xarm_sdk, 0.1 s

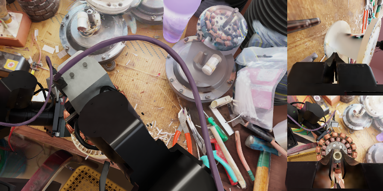R 246 126 265, 41 75 -51, 88 -47 2, 15. L 224 192 22, 36 -74 -57, -12 -64 76, 0. Camera 153 -3 748, 28 11 -95, 35 -94 0
right.set_servo_cartesian([245.8, 126.3, 265.0, 177.9, -59.1, 63.5])
right.set_gripper_position(149)
left.set_servo_cartesian([224.3, 191.8, 22.0, 127.0, -18.4, 12.3])
left.set_gripper_position(0)

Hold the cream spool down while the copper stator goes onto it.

right.set_servo_cartesian([248.1, 139.6, 277.3, 177.8, -61.8, 62.1])
right.set_gripper_position(0)
left.set_servo_cartesian([232.5, 193.5, 11.1, 128.1, -20.0, 14.0])
